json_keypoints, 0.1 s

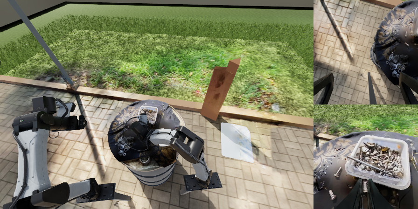R 389 24 105, 88 7 -47, 7 -100 -3, 11. L 281 355 320, 49 2 -87, 1 -100 -1, 98. Camera -84 -56 877, 63 -3 -78, -9 -100 -3
{"right": {"points": [283.9, 14.9, 162.0, 388.4, 38.8, 105.9, 390.4, 8.2, 105.0]}, "left": {"points": [223.0, 352.4, 424.8, 282.0, 295.5, 319.1, 280.4, 413.7, 320.7]}}

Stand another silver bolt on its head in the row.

{"right": {"points": [252.8, 16.1, 101.0, 361.7, 31.0, 50.8, 362.1, 3.7, 51.0]}, "left": {"points": [222.9, 352.5, 424.9, 282.0, 295.6, 319.3, 280.4, 413.7, 320.8]}}
